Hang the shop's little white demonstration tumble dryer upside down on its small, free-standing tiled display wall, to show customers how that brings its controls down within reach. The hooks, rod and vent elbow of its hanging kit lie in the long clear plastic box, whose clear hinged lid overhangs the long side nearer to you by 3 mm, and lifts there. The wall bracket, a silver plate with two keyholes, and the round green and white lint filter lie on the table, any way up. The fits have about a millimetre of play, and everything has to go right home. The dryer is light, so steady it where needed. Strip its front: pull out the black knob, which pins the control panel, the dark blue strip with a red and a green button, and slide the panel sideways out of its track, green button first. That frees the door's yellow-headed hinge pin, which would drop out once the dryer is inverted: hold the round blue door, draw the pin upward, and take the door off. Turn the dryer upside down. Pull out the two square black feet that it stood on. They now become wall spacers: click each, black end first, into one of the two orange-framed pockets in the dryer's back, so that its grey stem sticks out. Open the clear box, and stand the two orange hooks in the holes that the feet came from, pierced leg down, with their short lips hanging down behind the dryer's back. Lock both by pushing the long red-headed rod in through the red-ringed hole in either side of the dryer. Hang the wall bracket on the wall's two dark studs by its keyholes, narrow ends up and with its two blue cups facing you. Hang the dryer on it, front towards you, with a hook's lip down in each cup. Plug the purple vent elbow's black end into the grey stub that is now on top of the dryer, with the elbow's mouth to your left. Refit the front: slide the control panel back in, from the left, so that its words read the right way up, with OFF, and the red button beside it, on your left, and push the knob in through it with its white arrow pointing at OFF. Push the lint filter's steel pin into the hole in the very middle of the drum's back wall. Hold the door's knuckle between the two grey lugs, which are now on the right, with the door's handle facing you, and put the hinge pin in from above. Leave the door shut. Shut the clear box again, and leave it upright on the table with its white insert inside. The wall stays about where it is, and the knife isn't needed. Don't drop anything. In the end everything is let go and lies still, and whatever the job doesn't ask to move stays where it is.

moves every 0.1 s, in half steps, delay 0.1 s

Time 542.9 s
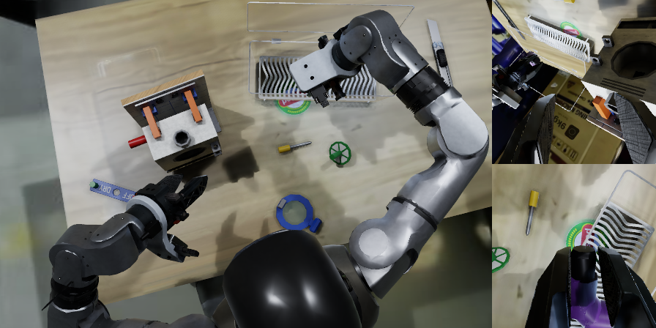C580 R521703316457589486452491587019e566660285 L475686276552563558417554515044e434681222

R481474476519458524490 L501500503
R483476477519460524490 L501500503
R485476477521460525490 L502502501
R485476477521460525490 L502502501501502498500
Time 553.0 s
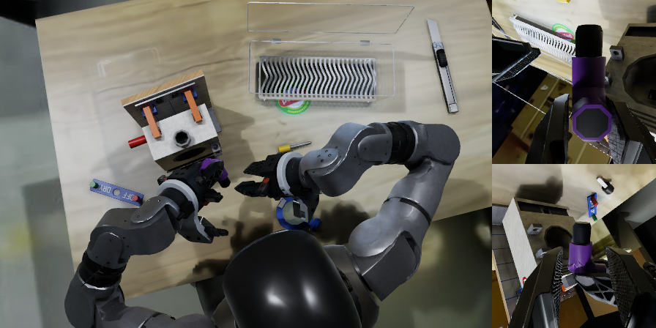C580 R492695276430571502457460419031e564678285 L482694283545566560414551509023e437686229

hold
hold
hold
hold
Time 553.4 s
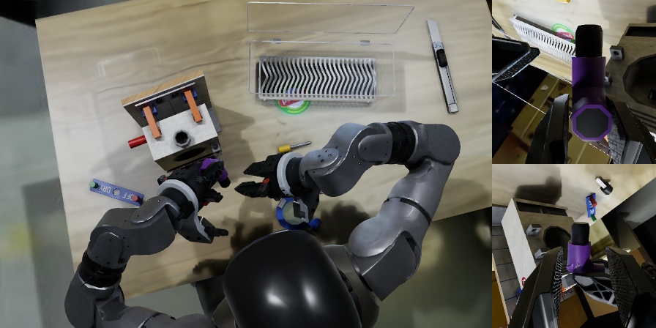C580 R492694276430571502457460419031e564678285 L482694283545566560414551509023e437686229

hold
hold
hold
R501500503497502501500 L502490507501498498490
R503500503 L501482513503496499490
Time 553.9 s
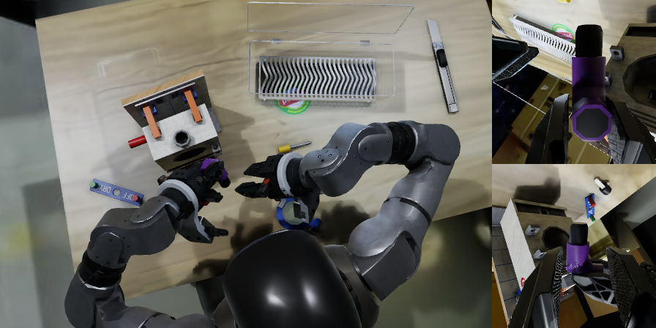C580 R492694276430571501457459419031e564678285 L482694283545566560414550509023e437686229

R502500505495502502500 L501474520501494496490
R504498506 L501476520500494496490
R504498506495502502500 L503474520500494494490
R505498504495502502500 L506474519500496494490
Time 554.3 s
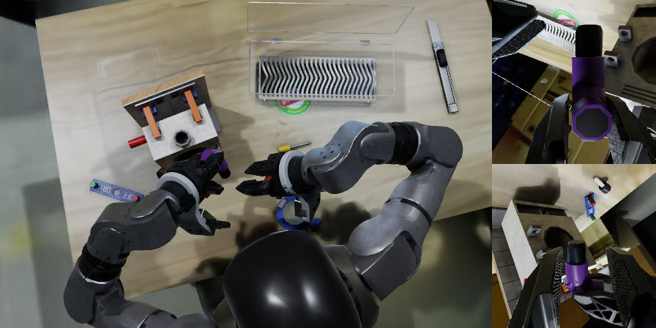C580 R493694276429570500457457421031e565678284 L482690286543564564414550508023e437684232

R503498503494502504500 L504474518500496496490e497474514
R502498505496502505500 L504474518500494496490e495472513
R502498505 L501484513500496496490
R502498505499502502500 L505484515500496494490
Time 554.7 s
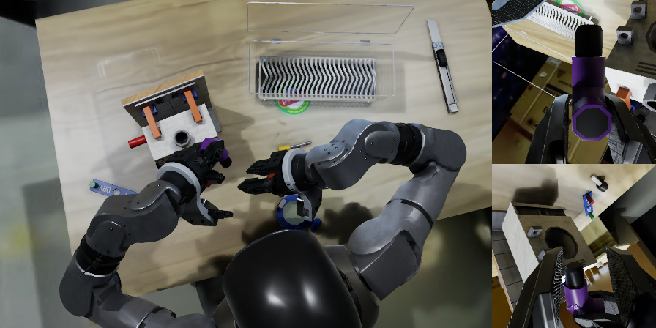C580 R493694276427569498457453423031e566679283 L483685289542563566414551506023e437680235

R502500507499502502500 L504480518
R502500507497502503500e500514496 L504474523503496497490
R504500508497502503500e500514494 L502476524503494497490
R504500508497502503500 L502476522503494497490
